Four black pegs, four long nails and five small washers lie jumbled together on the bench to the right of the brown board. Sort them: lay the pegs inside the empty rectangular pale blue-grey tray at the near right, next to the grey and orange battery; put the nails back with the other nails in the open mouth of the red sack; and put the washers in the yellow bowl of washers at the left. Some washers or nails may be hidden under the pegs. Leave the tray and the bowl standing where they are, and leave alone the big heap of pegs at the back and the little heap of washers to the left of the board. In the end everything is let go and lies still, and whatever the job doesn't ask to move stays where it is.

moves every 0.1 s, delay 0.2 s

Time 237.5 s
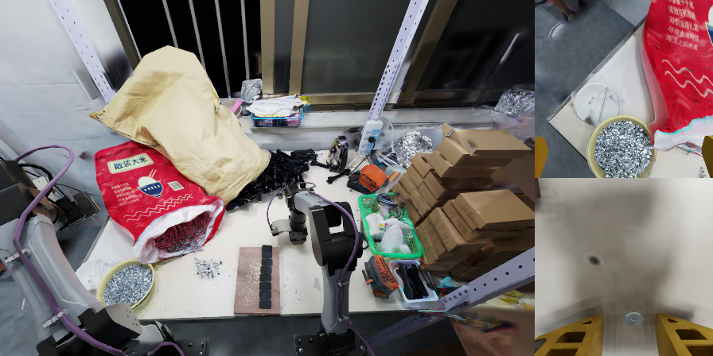C546 R525706366501600496490504599029 L372621328460580545573499568093

R498503507503500501500
R498503507503500501500
R498503506503500501500
R498503506503500501500
R499503505
R499503505502500501478
R498503505502500501478
R499502502501500500489
R501502497
R501502497
R501502497
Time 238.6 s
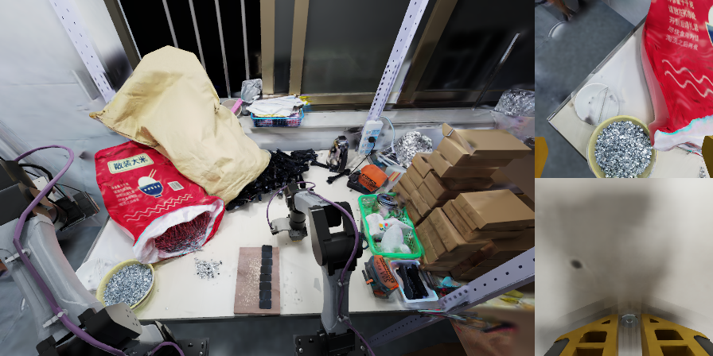C546 R524707368500600500490500600010 L372621328460580545573499568093

R501502497
R501502497
R501502497
R501502498
R501502498
R501502498
R501502498
R501502498
R501488498
R501473498
R497452496500501502500
R494433494500502504500
R482436485500503506500
R472442477500504507500
R466454471499504507500
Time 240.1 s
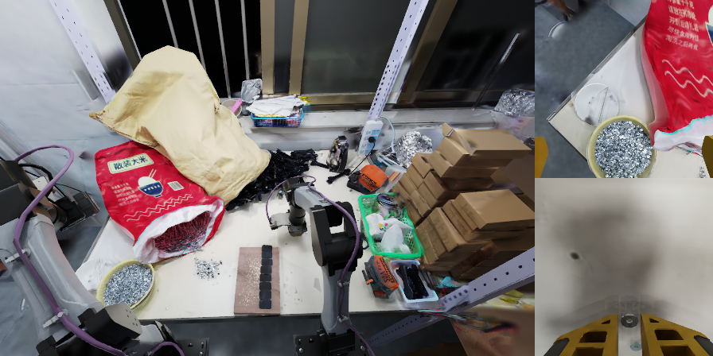C546 R523699370498600501491499600010 L372621328460580545573499568093

R461466470499504507500
R461472472500506507500
R461474473501507507500
R461477473501507507500
R460479475502507508500
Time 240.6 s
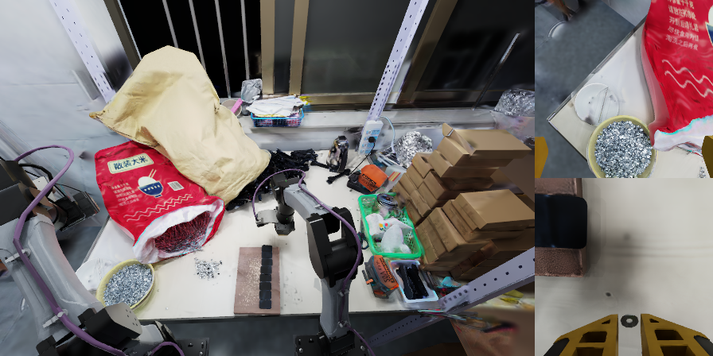C546 R508690364490600501492498600010 L372621328460580545573499568093

R460480478502508509500
R460480480503508510500
R459479482504508510500
R458478482504508510500
R457477482504508510500
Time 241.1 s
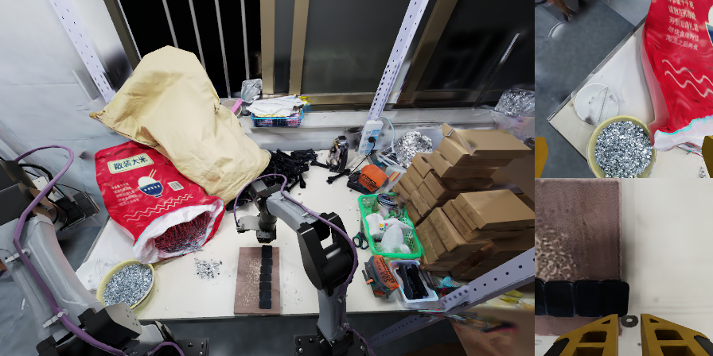C546 R491689356484599500497499600010 L372621328460580545573499568093

R457477483504508511500
R458477483504508511500
R458477484504508511500
R457477484504507511500
R457477485504507512500
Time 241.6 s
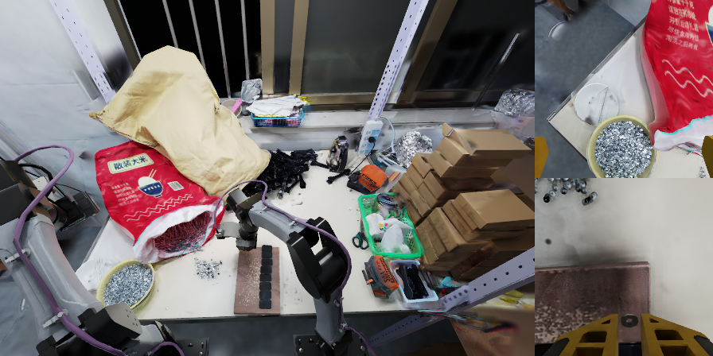C546 R474688349477597502501498600010 L372621328460580545573499568093

R456477487504507512500
R454478488504508512500
R453478489504508512500
R450479491504507513500
R450481493504507512500
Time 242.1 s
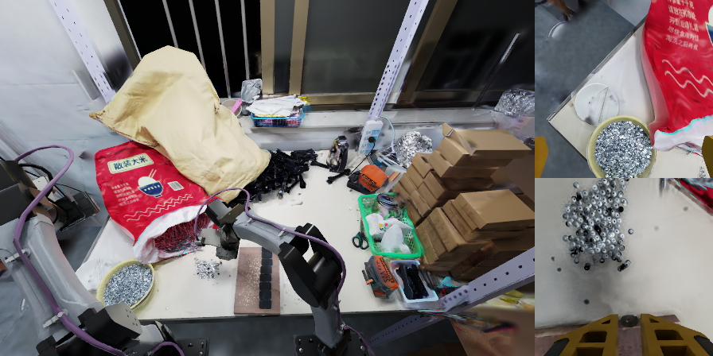C546 R458686341469595505505497600010 L372621328460580545573499568093

R450482493503508512500
R450481493503508512500
R450480493504508512500
R450479494505508512500
R450479495505508512500
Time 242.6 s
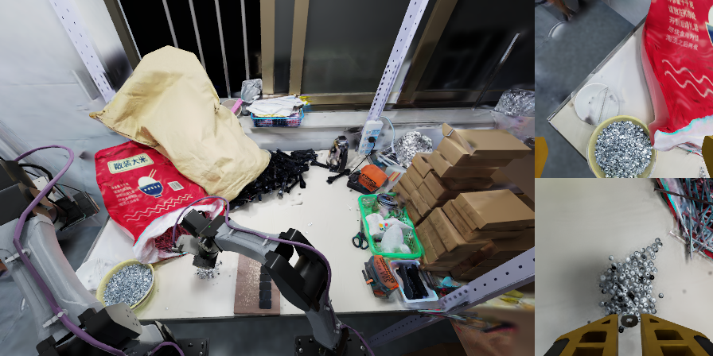C546 R441686334460591506509498600010 L372621328460580545573499568093

R450479495505508512500
R451479496505508512500
R451478496505509512500
R450478496505509512500
R450477496505509512500
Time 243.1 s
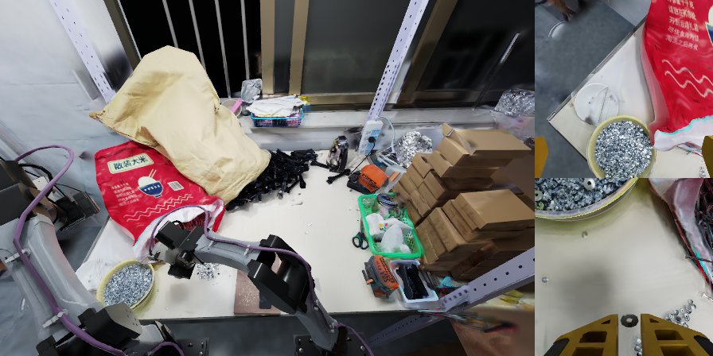C546 R425685328452588506512500599010 L372621328460580545573499568093

R450478496505508512500
R451479495505508512500
R451479495505509512500
R453487496505508512500
R458492497504508511500
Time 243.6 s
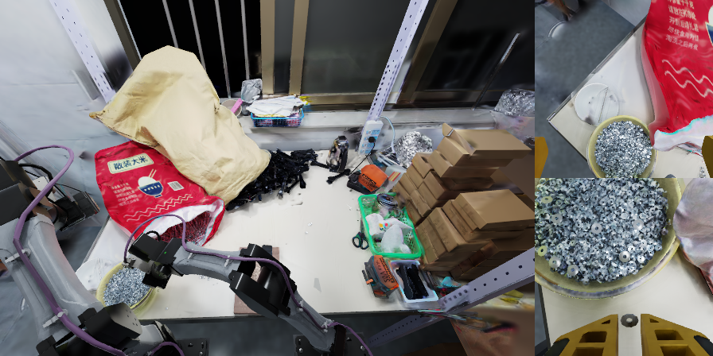C546 R406685321445583509516500599010 L372621328460580545573499568093

R464496500504507509500
R469494503504507509500
R474491506505507508500
R479488506505506508500
R481486507505505508500
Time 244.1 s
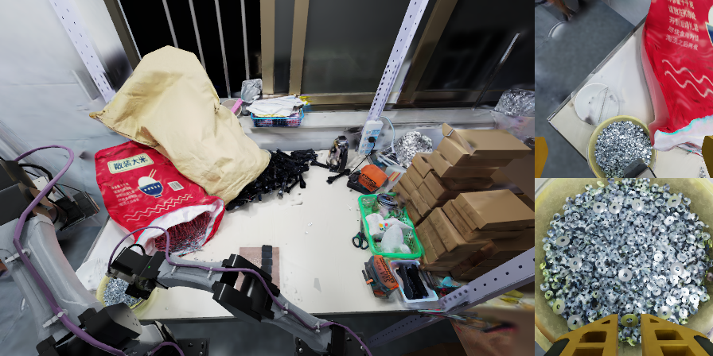C546 R394691316442581510519502598010 L372621328460580545573499568093

R483486507505505508500
R484485508505505507500
R485485508505505507500
R485485507505504507500
R486486507505504507500
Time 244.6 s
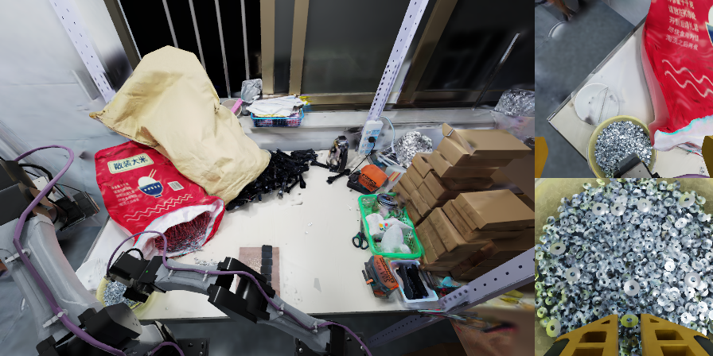C546 R391695316441580511520502598010 L372621328460580545573499568093

R486485507505504507500
R487484507505504507500
R489485507505504506500
R490485507505504506500
R490485507505504505500
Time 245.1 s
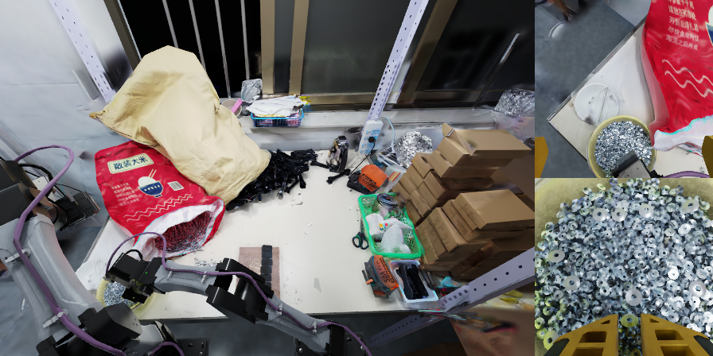C546 R389696316440579511520502598010 L372621328460580545573499568093

R491485507505504505500
R492485506504504505500
R493487505503503504500
R495489504502502503500
R497491503
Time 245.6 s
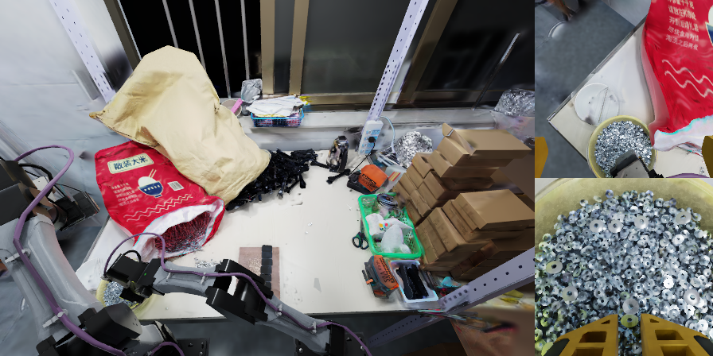C546 R388695317439578515522499597010 L372621328460580545573499568093

R499496501
hold
hold
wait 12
R501500499499499500520
R501500499499500500520
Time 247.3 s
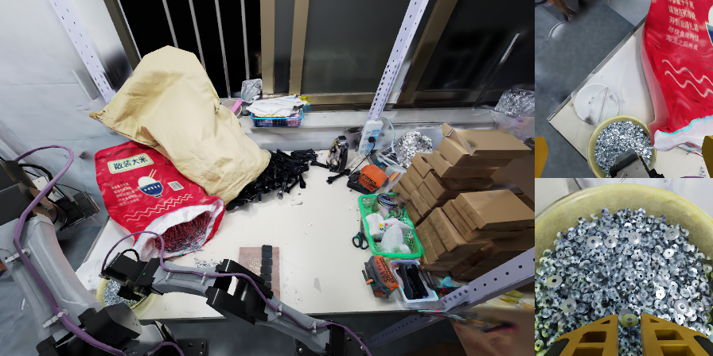C546 R387692318437576517524498597010 L372621328460580545573499568093

R501500499499499500513
hold
hold
hold
R507489501
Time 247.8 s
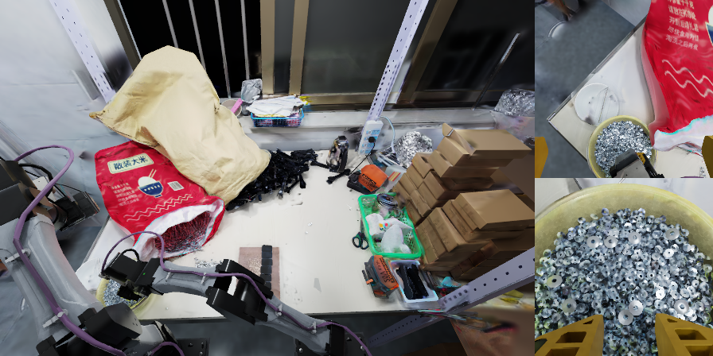C546 R387692318437576517524498597028 L372621328460580545573499568093

R513479504
R529468509500499498500
R542454516500499498500
R549456522500499498500
R549468525501498497500
R547486521500497495500
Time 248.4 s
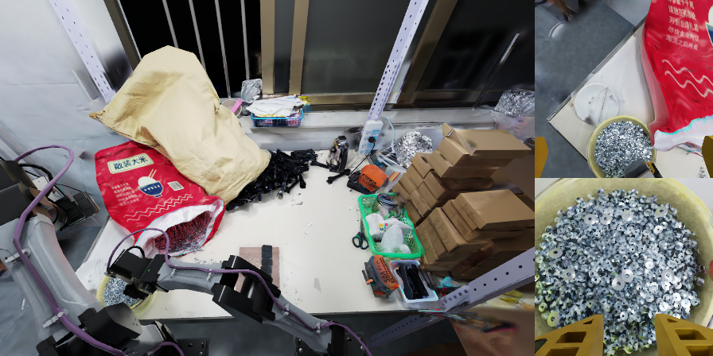C546 R395687319440578516524498597028 L372621328460580545573499568093

R546501515500496492500
R547506512499495491500
R547502513499495491500
R547496515500495493500
R547493516500495494500
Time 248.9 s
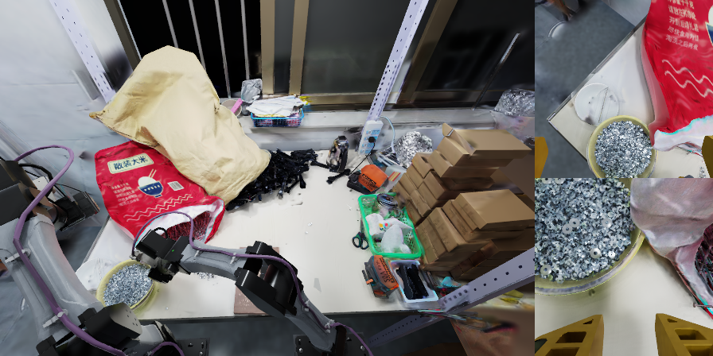C546 R413684327445582516524497597028 L372621328460580545573499568093

R548495514500495493500
R547497513499495493500
R548499512499494492500
R549501511498494492500
R550501511498494492500
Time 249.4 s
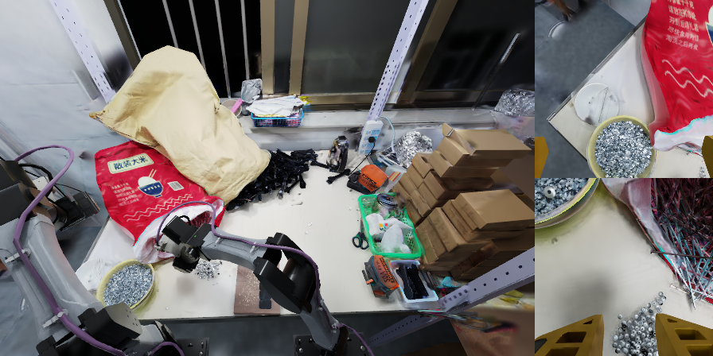C546 R429683335452586515523495597028 L372621328460580545573499568093

R550501510498494492500
R549500509498494492500
R549500509498494492500
R550501508497494492500
R550502508497494492500
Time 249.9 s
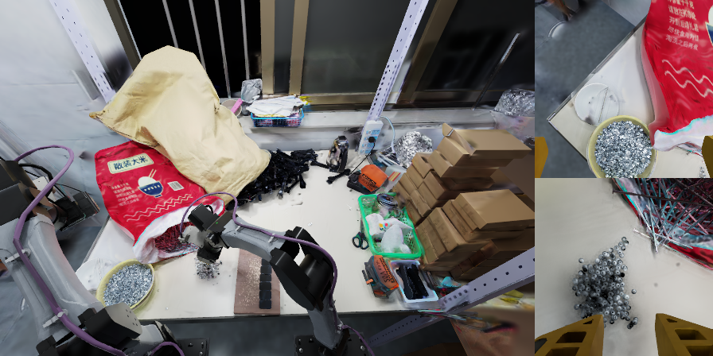C546 R445684342458590514520495598028 L372621328460580545573499568093

R551502507497494491500
R550502506496494491500
R550502505496494491500
R551503505496494492500
R552503504495493492500
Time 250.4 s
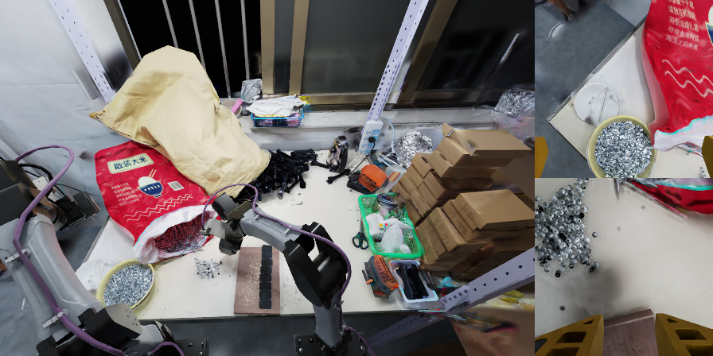C546 R464685350467593512518494598028 L372621328460580545573499568093

R551503503495493492500
R549502503495493492500
R549502502495493492500
R549502501495493491500
R550502502495494491500
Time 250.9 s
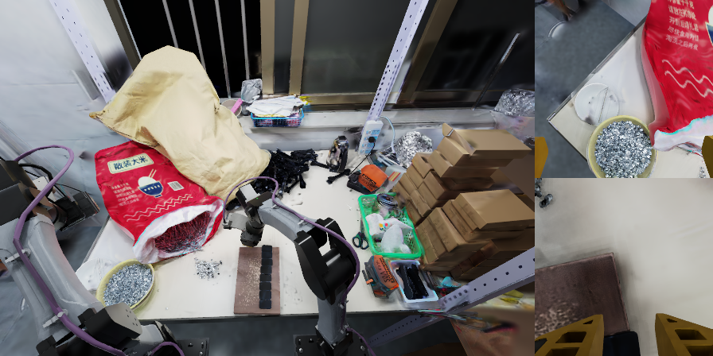C546 R482687357474596511516493599028 L372621328460580545573499568093

R550502503495494491500
R551502504495494490500
R551502505495494490500
R551502507495494489500
R550503509495494489500
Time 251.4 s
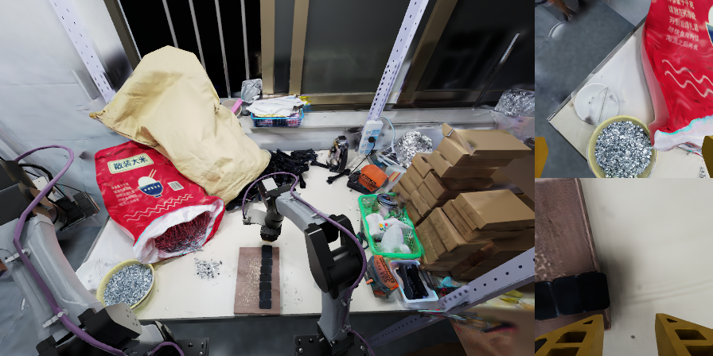C546 R497688361479598508513495599028 L372621328460580545573499568093

R550506509494494489500
R550510506492494488500
R551512505491494488500
R549515505492494488500
R549518504492494488500
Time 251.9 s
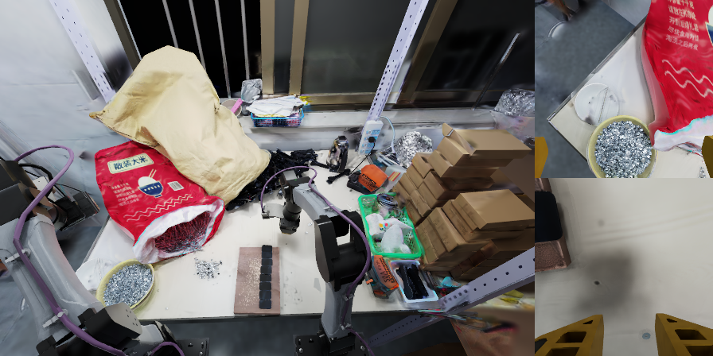C546 R516687369488599508510493599028 L372621328460580545573499568093

R546520503491494489500
R534516499492495491500
R525519497492495493500
R518521494493496495500
R516524495493496496500
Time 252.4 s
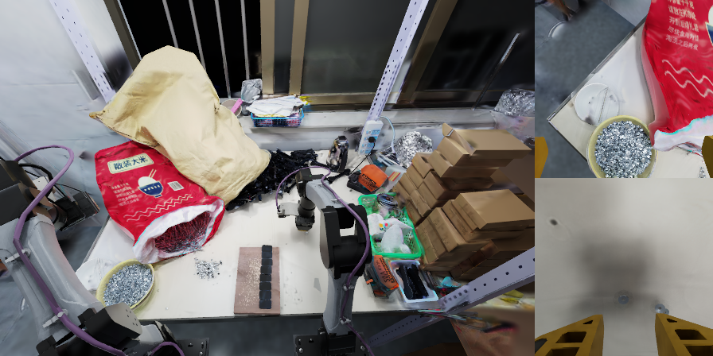C546 R531692374496600505507495600028 L372621328460580545573499568093

R517524495494498496500
R514524494494498496500
R511524491494498497500
R508524490494498497500
R508523489493499497500
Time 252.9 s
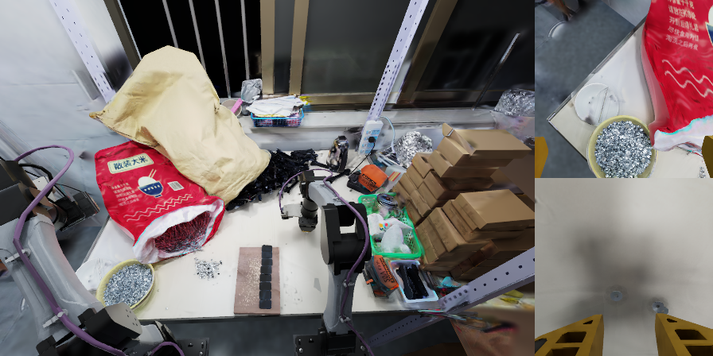C546 R534696375497600505505496600028 L372621328460580545573499568093

R508522490493499497500
R508522490494499497500
R508521489493499497500
R508519488493499497500
R508516489493499497500
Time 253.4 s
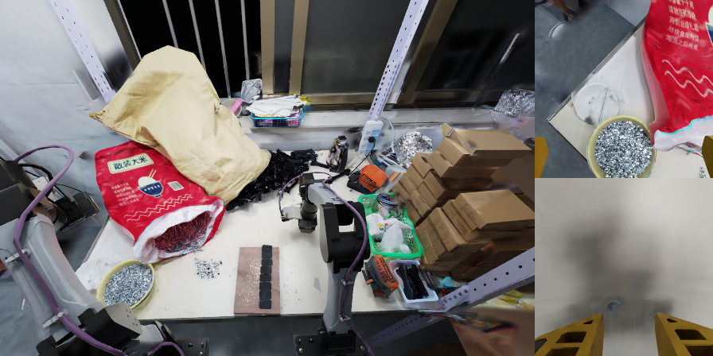C546 R534700375497600505504495600028 L372621328460580545573499568093

R508515489494499497500
R508515488493499497500
R509514488493499497500
R508514487493499497500
R508512488493499497500
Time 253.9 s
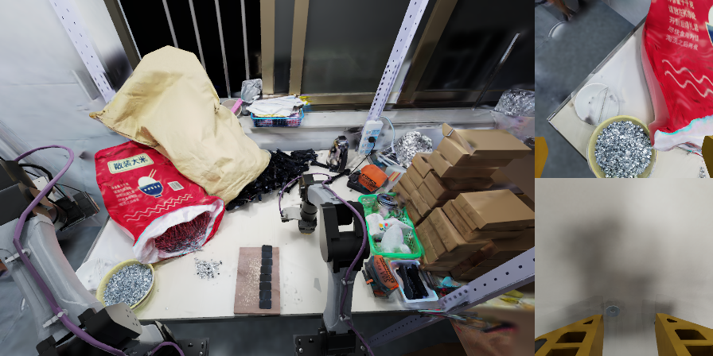C546 R534701376498600505504495600028 L372621328460580545573499568093

R505508490495500498500
R503503493497500499500
R501500494
R501499495
R500498497
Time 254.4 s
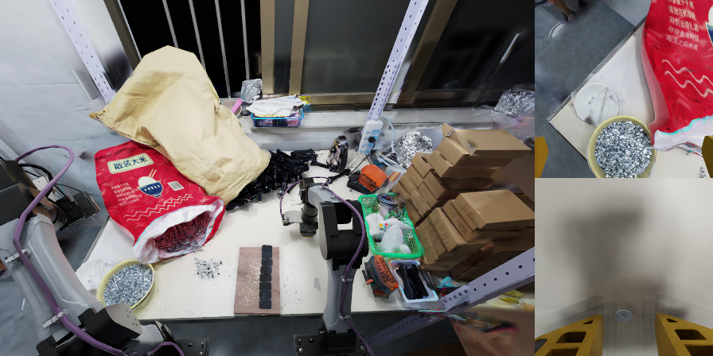C546 R536705374500600501504499600028 L372621328460580545573499568093

R500498498
R500498499
R500498500
R500498500
R499498501
